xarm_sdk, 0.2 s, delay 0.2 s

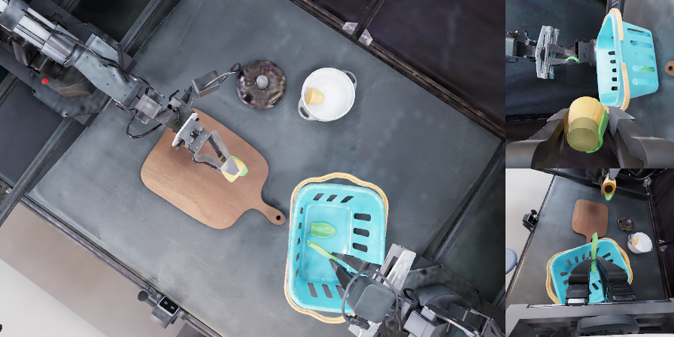R -18 -193 223, 1 75 -66, 98 13 16, 3. L 6 44 219, 0 -98 -18, -4 18 -98, 40. Camera -18 -21 912, 7 5 -100, 57 -82 0
right.set_servo_cartesian([-18.2, -193.0, 223.2, 166.5, -47.6, 107.6])
right.set_gripper_position(42)
left.set_servo_cartesian([6.4, 43.7, 218.7, -100.4, -2.5, -179.6])
left.set_gripper_position(528)

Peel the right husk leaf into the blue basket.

right.set_servo_cartesian([-12.9, -220.6, 167.1, 170.4, -35.7, 109.7])
right.set_gripper_position(0)
left.set_gripper_position(392)
